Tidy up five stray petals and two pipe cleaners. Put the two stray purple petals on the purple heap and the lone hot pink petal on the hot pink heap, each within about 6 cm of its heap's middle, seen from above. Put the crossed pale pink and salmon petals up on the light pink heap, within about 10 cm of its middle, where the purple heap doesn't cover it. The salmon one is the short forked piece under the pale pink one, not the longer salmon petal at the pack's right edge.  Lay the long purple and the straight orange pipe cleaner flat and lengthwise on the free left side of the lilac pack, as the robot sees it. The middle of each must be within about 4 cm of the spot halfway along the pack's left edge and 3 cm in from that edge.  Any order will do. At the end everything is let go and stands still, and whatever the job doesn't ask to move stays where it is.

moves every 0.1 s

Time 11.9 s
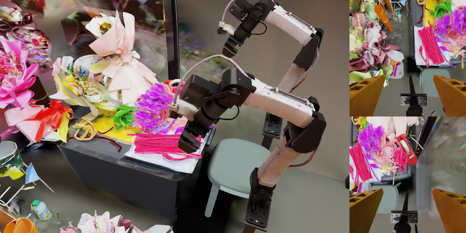C543 R559660523454587519537499593094 L509659394455588512531503595094

R499507493501495499460
R497515486502491499460
R490522481502486498460
R485523479502482498466
R485519483502483499478
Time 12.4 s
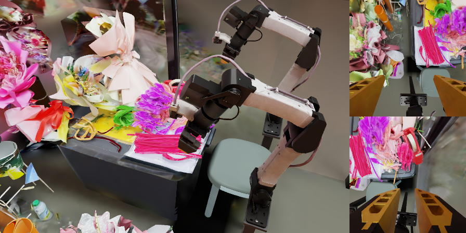C543 R555668519455588514525498597024 L509659394455588512531503595094

R483521481501482498494
R480525478501480498500
R482522480500482498500
R483524480500481498500
R480525478501479499500
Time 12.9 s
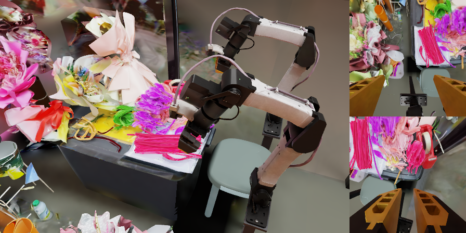C543 R548678512455589506504496600021 L509659394455588512531503595094

R485520481501482499500
R485522479501481498500
R481523478501478499500
R485519481500482498500
R485521480501481498500
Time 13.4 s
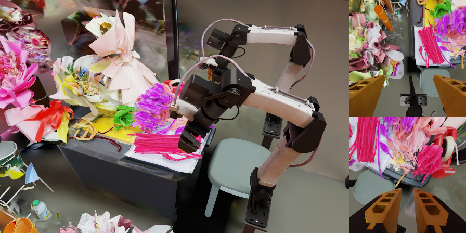C543 R540687506458591498482494598021 L509659394455588512531503595094

R480520478502479500500
R475524473502475500500
R475527473502474499500
R475527473502474499500
R475528473502474499500
